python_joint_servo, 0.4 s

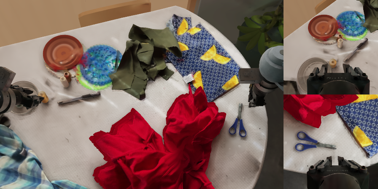R joints -34 19 -17 88 -9 -32 -74, 393 -481 18, 0 0 -100, 93 -38 0, 17. L joints -19 -44 77 -73 -69 40 25, 635 186 98, 31 -36 -88, -76 -65 0, 43. Camera 85 26 1236, 36 -13 -93, -34 -94 0
right.servo_j([-0.595, 0.336, -0.302, 1.541, -0.154, -0.560, -1.299])
right.gripper.move(0.017)
left.servo_j([-0.325, -0.760, 1.342, -1.280, -1.212, 0.694, 0.445])
left.gripper.move(0.043)

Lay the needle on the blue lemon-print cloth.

right.servo_j([-0.561, 0.332, -0.370, 1.530, -0.122, -0.557, -1.262])
right.gripper.move(0.016)
